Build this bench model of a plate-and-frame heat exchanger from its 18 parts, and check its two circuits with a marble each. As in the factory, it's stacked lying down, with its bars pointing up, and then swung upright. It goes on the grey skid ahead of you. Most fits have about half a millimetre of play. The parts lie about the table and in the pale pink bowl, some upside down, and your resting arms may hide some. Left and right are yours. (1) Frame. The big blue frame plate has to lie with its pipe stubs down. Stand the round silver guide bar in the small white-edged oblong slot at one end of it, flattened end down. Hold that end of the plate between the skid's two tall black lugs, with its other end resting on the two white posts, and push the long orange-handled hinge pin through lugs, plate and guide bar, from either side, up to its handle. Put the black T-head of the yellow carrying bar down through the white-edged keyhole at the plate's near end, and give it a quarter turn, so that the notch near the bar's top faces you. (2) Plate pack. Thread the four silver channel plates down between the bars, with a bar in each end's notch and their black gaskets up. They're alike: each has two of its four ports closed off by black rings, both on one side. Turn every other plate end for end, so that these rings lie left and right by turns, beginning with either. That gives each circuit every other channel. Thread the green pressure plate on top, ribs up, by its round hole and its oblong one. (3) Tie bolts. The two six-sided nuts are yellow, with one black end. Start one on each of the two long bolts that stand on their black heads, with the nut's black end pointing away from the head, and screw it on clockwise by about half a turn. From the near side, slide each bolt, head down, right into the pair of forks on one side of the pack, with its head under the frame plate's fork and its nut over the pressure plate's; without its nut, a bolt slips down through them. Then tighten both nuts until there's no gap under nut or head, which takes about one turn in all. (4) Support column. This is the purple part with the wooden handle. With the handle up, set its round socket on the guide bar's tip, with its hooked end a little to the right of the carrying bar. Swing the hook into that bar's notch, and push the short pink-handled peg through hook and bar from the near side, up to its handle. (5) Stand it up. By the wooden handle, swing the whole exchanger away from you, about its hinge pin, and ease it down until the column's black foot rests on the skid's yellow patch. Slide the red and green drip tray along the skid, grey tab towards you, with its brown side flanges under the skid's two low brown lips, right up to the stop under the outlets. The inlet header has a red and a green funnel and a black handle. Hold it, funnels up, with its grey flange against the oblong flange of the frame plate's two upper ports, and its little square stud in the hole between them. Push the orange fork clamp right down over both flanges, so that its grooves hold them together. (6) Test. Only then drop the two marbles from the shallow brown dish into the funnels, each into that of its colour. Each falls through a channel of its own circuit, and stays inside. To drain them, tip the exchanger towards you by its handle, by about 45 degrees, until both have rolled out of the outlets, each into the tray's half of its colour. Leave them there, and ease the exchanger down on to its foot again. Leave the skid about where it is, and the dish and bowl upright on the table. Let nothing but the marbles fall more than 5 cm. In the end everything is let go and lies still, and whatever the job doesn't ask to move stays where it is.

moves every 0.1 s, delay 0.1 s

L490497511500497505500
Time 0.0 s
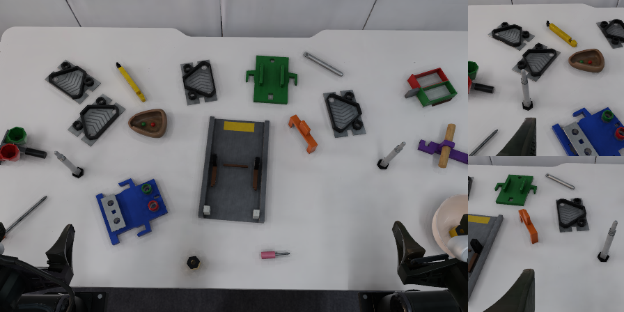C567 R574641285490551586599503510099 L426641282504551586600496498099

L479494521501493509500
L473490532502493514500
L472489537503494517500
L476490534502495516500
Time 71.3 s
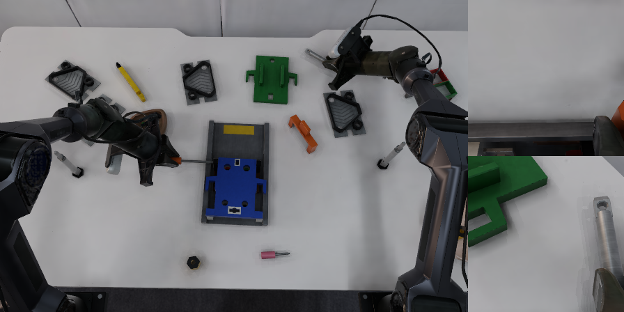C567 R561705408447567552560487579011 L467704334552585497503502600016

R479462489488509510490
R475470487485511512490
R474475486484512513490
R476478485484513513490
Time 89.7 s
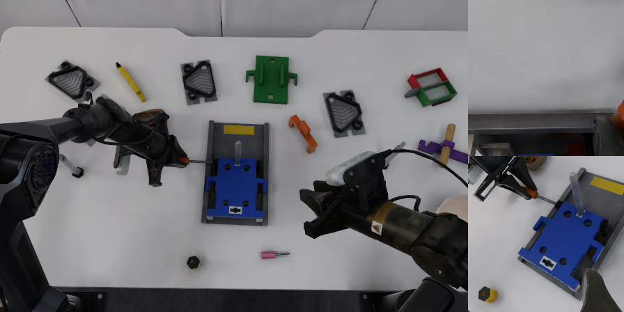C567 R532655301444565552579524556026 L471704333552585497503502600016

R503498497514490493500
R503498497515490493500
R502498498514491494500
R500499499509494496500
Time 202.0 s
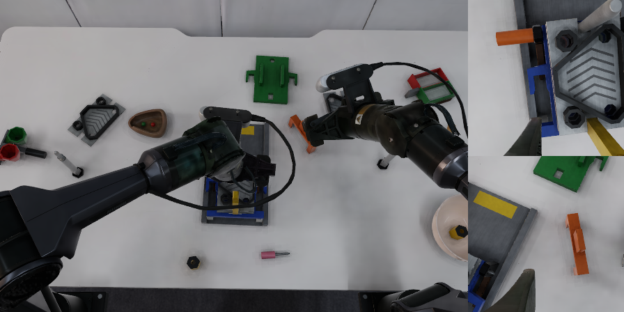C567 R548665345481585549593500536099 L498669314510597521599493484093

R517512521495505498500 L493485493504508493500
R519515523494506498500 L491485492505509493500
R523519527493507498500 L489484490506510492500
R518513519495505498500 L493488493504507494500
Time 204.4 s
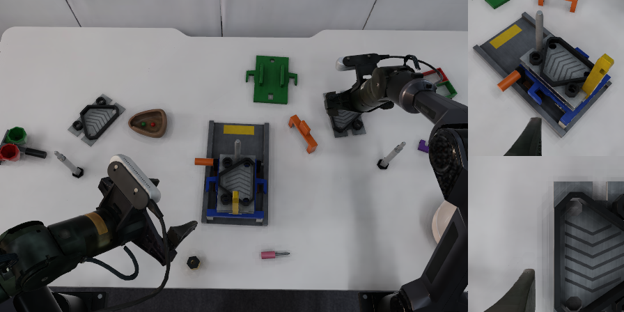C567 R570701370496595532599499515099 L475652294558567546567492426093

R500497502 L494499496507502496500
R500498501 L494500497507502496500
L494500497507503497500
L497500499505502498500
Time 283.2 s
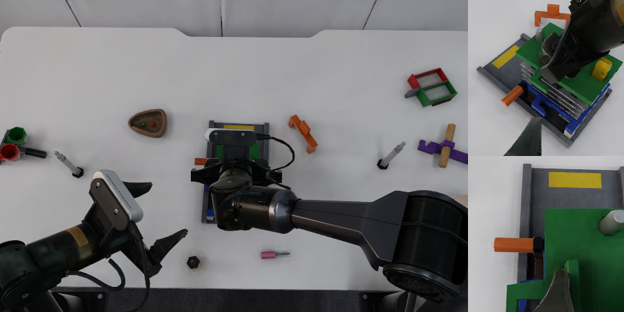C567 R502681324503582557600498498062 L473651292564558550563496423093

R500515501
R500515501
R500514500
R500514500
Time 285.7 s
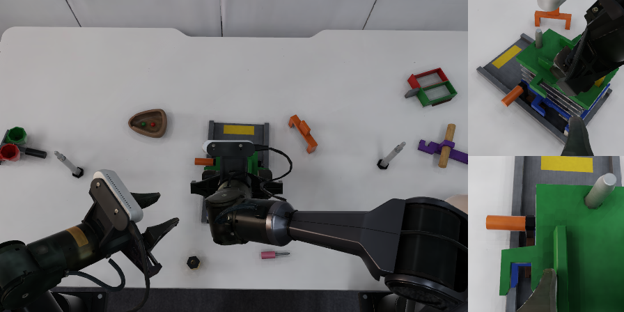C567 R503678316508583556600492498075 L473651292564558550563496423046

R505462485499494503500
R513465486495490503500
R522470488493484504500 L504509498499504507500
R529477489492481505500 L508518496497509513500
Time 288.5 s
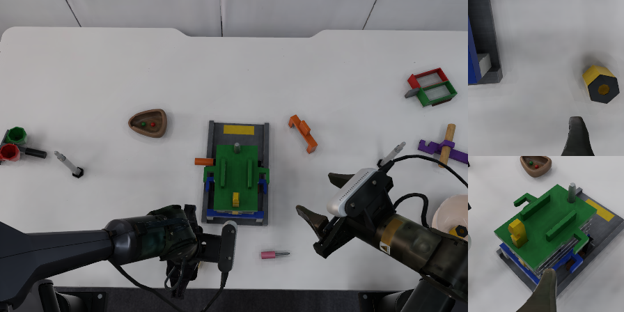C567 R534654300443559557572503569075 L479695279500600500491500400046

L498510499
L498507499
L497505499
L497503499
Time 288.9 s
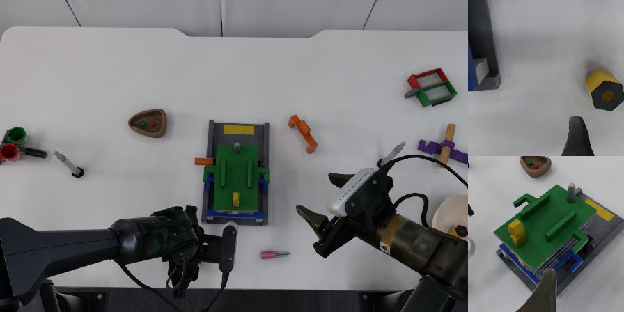C567 R534654300443559557573503569075 L479697279500600500491500400046

L496502499
L496502498
L496501499
L497501499
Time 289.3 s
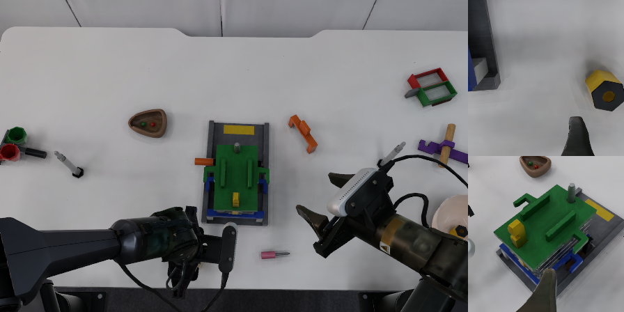C567 R534654300443559557573503569075 L478697279500600500490500400046

hold
hold
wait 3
L501506498500492500500
L502511497499485500500
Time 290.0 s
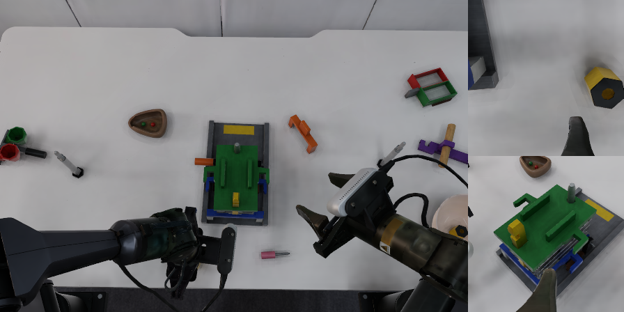C567 R534654300443559557573503569075 L478697279499600500490500401046

L503516496499479500500
L504517496499477500500
L503517497500481499500
L503516498500487499500
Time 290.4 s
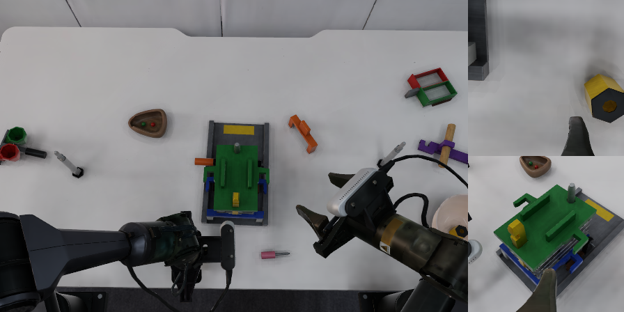C567 R534654300443559557573503569075 L478703278498600500511500401046

L502513499500491499500
L502511500500495499500
L502510501500496500500
L501510501
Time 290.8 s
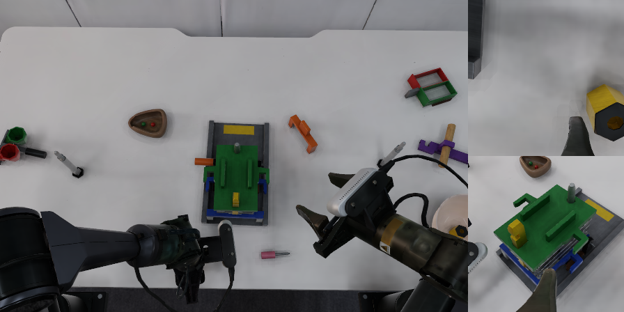C567 R534654300443559557573503569075 L478707277498600500517500401046

L501509501
L502508501
L501505501
L501503501
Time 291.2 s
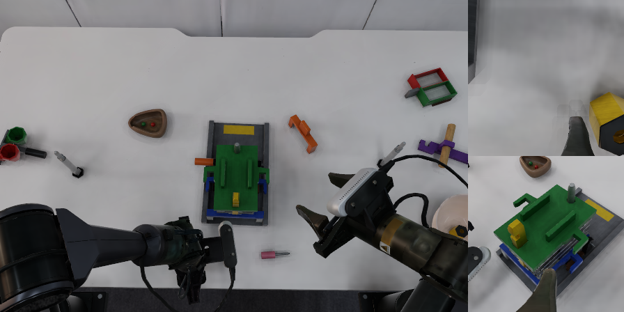C567 R534654300443559557573503569075 L479709277498600500518500402046

hold
hold
L500500501500499499460
L500500501500498499460
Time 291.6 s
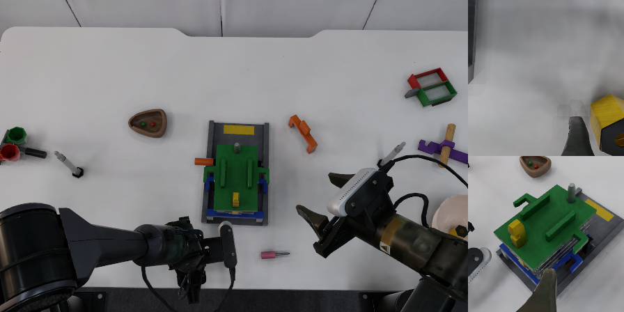C567 R534654300443559557573503569075 L479710277498600500518500402032

L500500501500499499469
L500500501500499500476
L500500501500499500476
L500500500500499500476
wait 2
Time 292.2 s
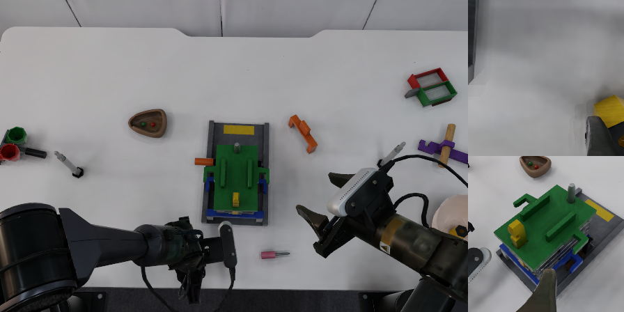C567 R534654300443559557573503569075 L479710277498600500518500402025

hold
hold
R503510503500498491464 L499488499
R507519506500497483464 L498476498499501501490
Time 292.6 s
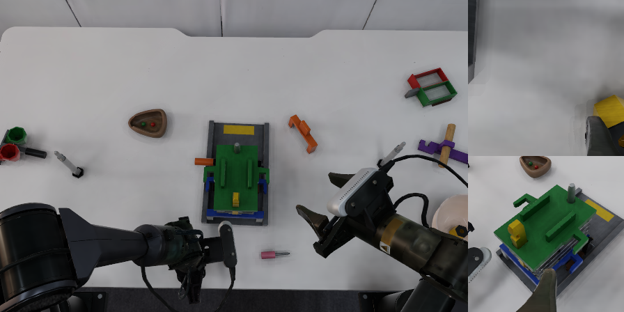C567 R534654300444559558573502569061 L479709277499600500518500402025

R510525508500495478478 L497464501500499500490
R512529509500494475500 L496457505500497499490
R509522507500495482500 L499467505500497499490
R509520506499495483500 L496469513501492496490
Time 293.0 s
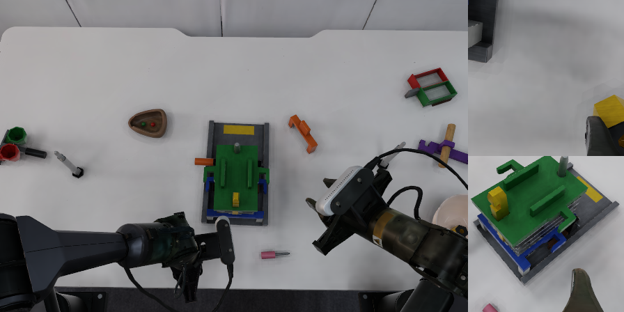C567 R537661302455570555568486572039 L478699279500600501520501402025

R510520506498495482500 L493469520502487493490
R509518505498495483500 L494472520503487493490
R511520506498494481500 L491474523503485492490
R514523506498493479500 L487474526504483491490
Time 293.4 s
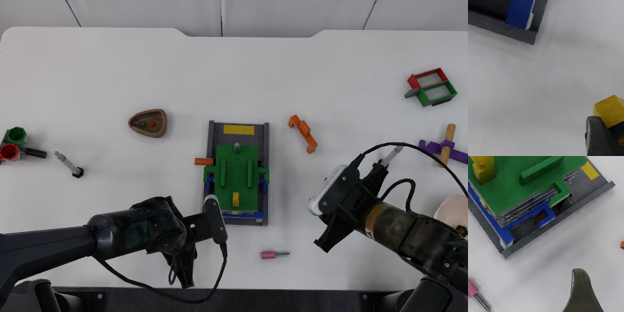C567 R539665304465577552560476576039 L476690285507600505533502406025

R516525507497492476500 L482474530505480490490
R518525507497492475500 L480475529506479490490
R519523507496491474500 L478478528506479491490
R520522506496491475500 L478478528507479491490
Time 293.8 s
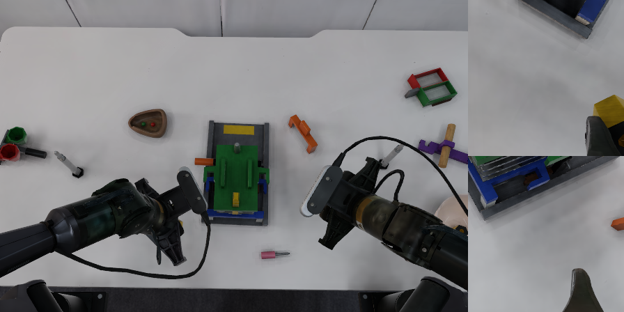C567 R544672306481586548546464581039 L469683295514598514554504416025

R520521506496491475500 L477479528508479490490
R521521506495491475500 L476479528509480490490
R522519506495490475500 L474479527510480490490
R523517506495490475500 L473479525510480490490
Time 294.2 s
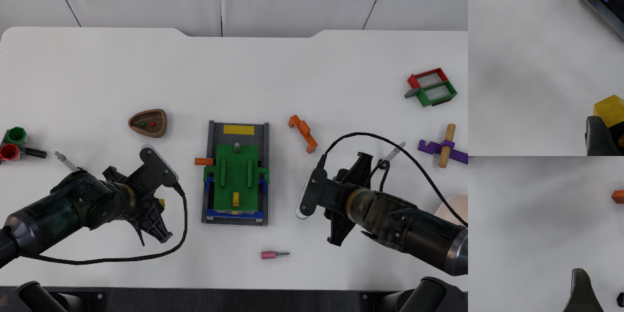C567 R550679308500590543527458587039 L460678304519595527573505431025

R523516506494490475500 L472478524510479491490
R523515507494490475500 L471478522511479491490
R523514508494490475500 L469478521511479492490
R524513508494490475500 L467478519512480492490
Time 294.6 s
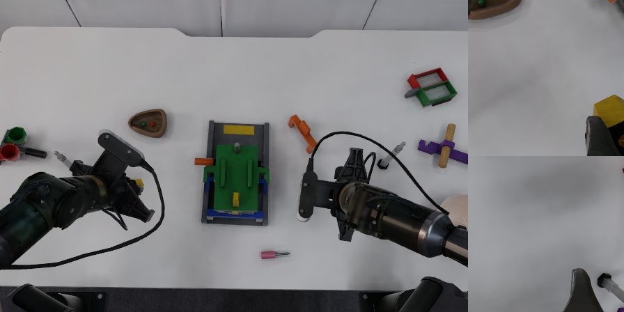C567 R556683311517590540506458591039 L449672310518589541587505451025

R524512508494490475500 L466478517513480493490
R524511509493490475500 L465478515513480493490
R523509510493490475500 L464478512513480494490
R523508510493490475500 L463477511514480494490
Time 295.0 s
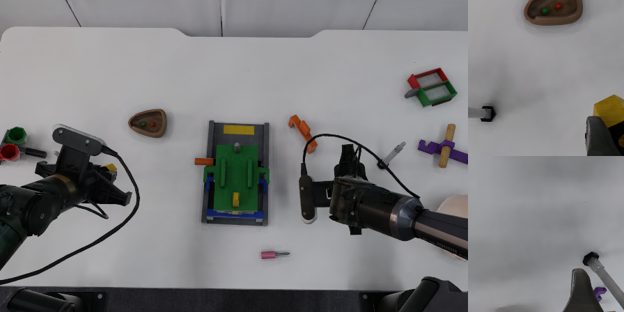C567 R562686314535585539485464592039 L437667315512582556596504473025

R524508511493490475500 L463476508514480495490
R524508512493490475500 L463475506515480496490
R524507514493490475500 L463475502515481497490
R524507515493490475500 L462475500515480497490
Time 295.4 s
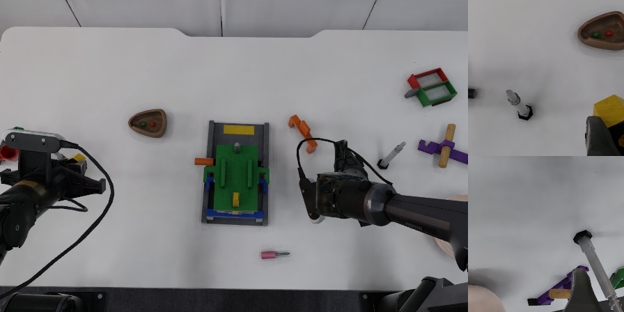C567 R568688319550577539467476591039 L424661316501573568600502497025

R526508517492490475500 L461474496515481498490
R526509518492490475500 L463474494515481499490
R520506512494493482500 L476480496511488500490
R520508512496495486500 L489486499507494500490
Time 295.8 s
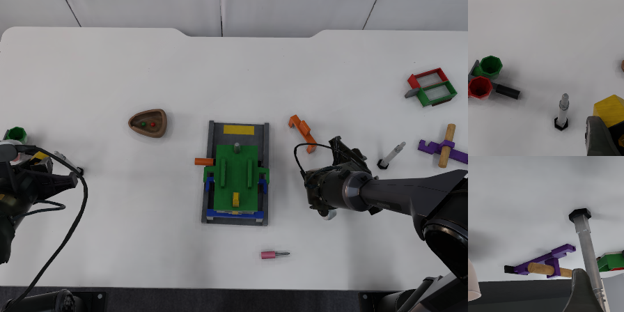C567 R574691325562567541453491588039 L413655313486563576598500518025

R521510512497496488500 L496491501504498500490
R523512512497497489500 L499493502503499500490
R519510509497497491500 L500493502
R516509507498499494500 L500493502
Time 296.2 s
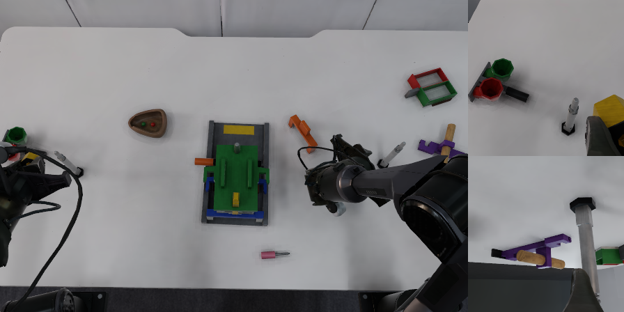C567 R579694329567561542448498585039 L412654313485562577598498521025

R513509504498500496500 L500494502
R512509503 L500495502
R510509502 L500496501
R510509502 L500497501
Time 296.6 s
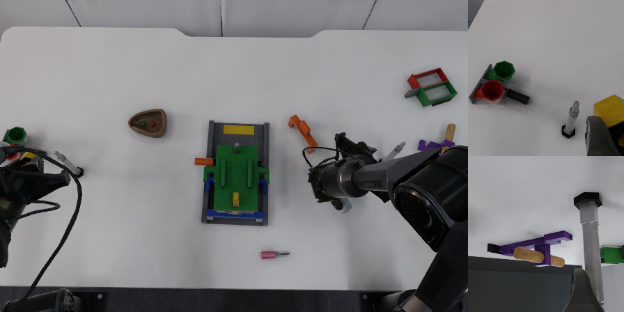C567 R582695331568560542448500585039 L412653313485561577598498521025

R509509501 L500498501
R509510501 L500498501
R507508500
R506506498
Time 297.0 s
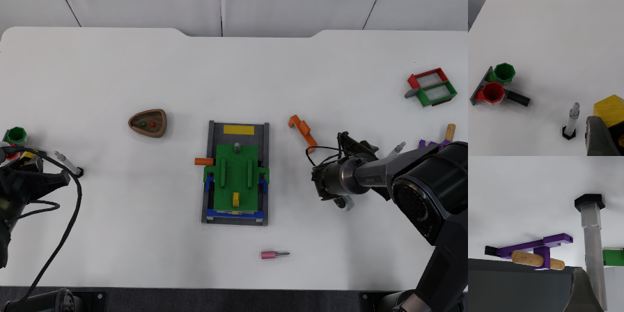C567 R584697332568560542447500585039 L412653314484561578598499520025

R504505497
R504504497
R504504496
R504504496
R503504497
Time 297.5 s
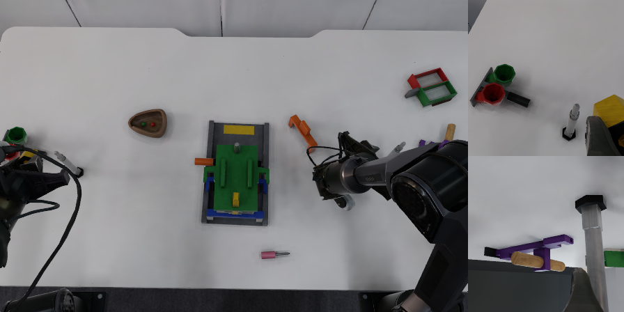C567 R585698332568560542448500585039 L412653314484561578598499520025

R503503497
R502502498
R501501498
R501500498
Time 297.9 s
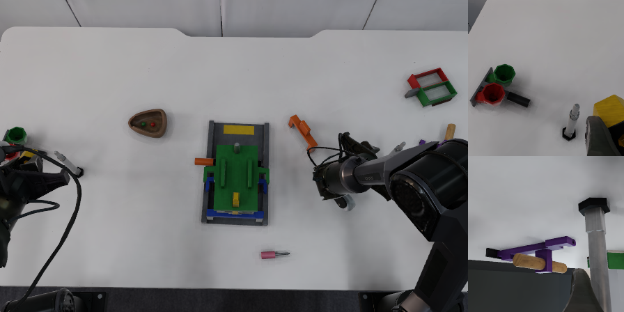C567 R585698332569560541448501585039 L412653314484561578598499520025

hold
hold
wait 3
R506505504
R512509507
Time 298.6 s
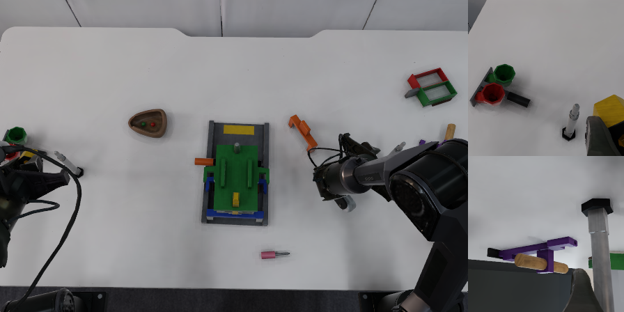C567 R586698332569560541448501585039 L412653314484561578598499520025

R512510507
R510509508
R509509507501500500500
R508508506
